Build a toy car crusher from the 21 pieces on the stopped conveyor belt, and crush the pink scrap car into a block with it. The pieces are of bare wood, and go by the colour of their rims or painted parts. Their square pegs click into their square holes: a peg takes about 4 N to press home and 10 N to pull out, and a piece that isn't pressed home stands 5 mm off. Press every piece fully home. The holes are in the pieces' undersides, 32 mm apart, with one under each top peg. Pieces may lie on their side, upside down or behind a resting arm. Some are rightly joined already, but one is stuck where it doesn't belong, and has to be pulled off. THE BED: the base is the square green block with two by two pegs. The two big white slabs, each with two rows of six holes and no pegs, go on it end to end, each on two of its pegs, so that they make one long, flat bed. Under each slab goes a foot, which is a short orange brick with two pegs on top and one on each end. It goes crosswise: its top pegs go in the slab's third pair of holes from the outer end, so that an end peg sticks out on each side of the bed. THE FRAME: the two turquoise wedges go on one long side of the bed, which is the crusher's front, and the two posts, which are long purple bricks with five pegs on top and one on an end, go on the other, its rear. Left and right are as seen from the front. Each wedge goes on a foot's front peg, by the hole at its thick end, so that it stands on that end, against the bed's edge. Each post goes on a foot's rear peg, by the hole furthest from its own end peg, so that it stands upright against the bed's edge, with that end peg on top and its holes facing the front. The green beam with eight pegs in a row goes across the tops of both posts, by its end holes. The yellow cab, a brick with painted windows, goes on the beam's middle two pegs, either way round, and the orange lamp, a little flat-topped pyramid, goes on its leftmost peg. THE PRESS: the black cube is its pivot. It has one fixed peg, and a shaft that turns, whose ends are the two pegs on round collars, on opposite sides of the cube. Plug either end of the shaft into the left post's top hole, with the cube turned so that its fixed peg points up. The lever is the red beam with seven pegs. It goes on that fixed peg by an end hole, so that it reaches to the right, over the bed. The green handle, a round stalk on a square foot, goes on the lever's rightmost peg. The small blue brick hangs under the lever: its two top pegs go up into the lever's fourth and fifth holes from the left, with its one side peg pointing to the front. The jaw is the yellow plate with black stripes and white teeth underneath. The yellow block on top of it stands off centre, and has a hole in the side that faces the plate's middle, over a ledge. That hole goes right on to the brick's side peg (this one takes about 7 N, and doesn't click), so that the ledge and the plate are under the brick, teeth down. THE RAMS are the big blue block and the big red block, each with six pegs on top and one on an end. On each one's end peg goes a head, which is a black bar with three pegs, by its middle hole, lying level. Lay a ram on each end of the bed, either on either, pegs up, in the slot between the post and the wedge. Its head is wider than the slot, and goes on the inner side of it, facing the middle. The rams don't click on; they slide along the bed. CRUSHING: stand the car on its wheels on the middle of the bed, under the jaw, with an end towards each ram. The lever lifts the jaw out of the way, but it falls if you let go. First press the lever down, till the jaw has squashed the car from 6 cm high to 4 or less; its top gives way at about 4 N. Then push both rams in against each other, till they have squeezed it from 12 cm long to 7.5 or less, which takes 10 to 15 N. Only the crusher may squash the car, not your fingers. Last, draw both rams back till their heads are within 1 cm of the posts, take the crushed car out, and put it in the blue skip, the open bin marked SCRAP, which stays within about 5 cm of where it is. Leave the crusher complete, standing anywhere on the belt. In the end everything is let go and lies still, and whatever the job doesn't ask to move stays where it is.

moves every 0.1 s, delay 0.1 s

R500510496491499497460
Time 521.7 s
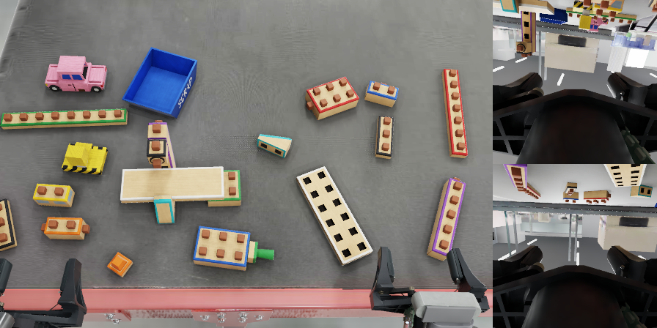C563 R573673307502512599400503502086 L427673301504506600401511503086

R500510496491499497460
R500506497493499497475
R501496499499500498494
R501491500
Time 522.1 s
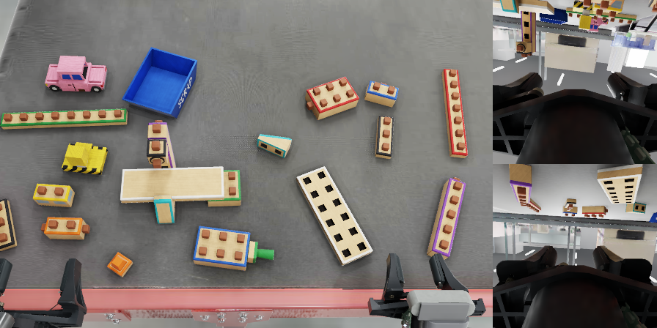C563 R573679306502522597400505500047 L427673301504506600401511503086

R501490500
R501490500
R500491500
R500491500
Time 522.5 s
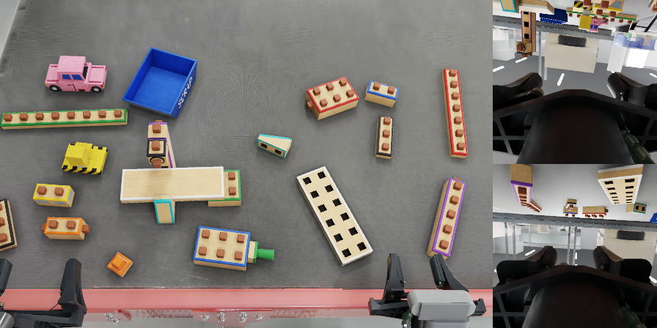C563 R573678305502522597400505501047 L427673301504506600401511503086

R500491500
R500491500
R500491500
R500491500
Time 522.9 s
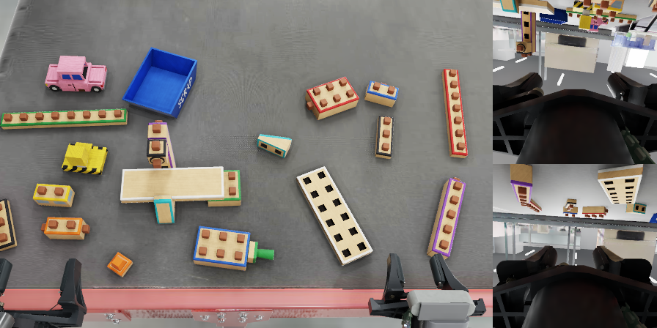C563 R573678305502522597400506500047 L427673301504506600401511503086

R500491500
R501491500
R501491500
R501491500
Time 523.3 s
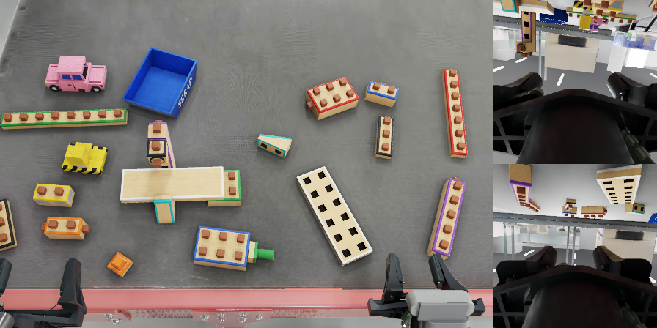C563 R572678305501522597400506500047 L427673301504506600401511503086

R501491500
R501491500
R501491500
R501491500
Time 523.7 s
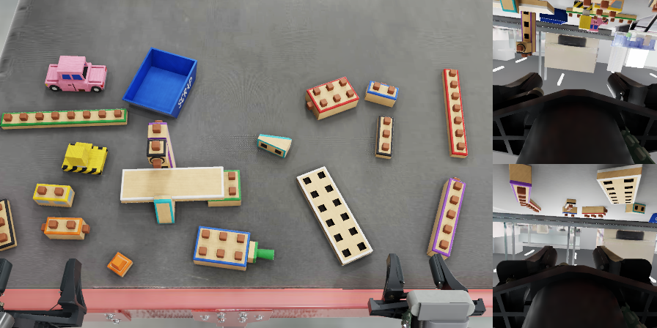C563 R573678305501522597400505500047 L427673301504506600401511503086

R501491500
R501491500
R501492500
R501494500
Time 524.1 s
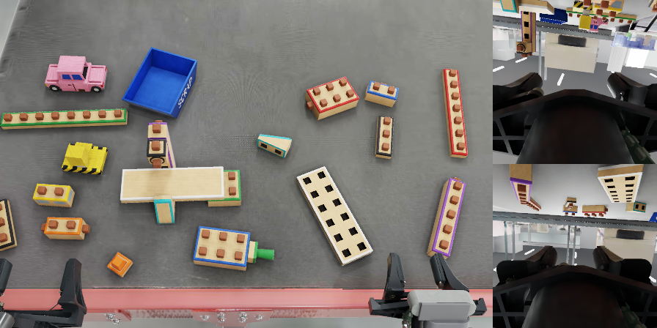C563 R573678306502522598400506500047 L427673301504506600401511503086

R501494500
R501494500
R500495500
R500495500
